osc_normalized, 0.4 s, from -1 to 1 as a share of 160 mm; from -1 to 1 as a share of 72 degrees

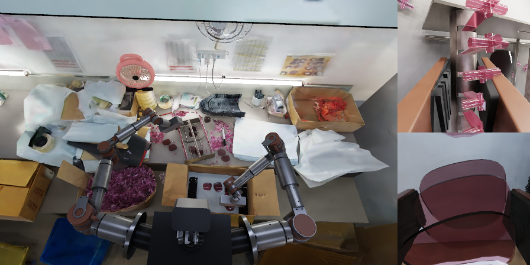R 193 -226 85, 3 -1 -100, -4 -100 1, 57. L 676 137 207, 39 -35 -85, 27 -84 47, 17. Camera -94 -12 1430, 52 0 -86, 4 -100 2

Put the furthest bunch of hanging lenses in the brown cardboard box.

[-0.005, 0.001, -0.035, 0.001, -0.002, -0.001, -0.50, -0.008, -0.009, 0.000, -0.002, 0.002, -0.002, -0.55]
